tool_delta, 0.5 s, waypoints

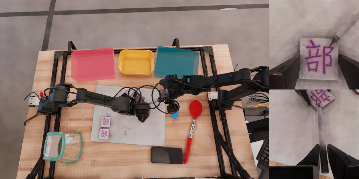R 124 906 253, -55 83 -11, -20 0 98, 8. L -2 953 225, 24 93 28, 75 0 -66, 49. Camera 972, -2 94 33, 100 2 0

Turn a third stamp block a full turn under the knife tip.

R499500500500499500492 L501498500476500563495
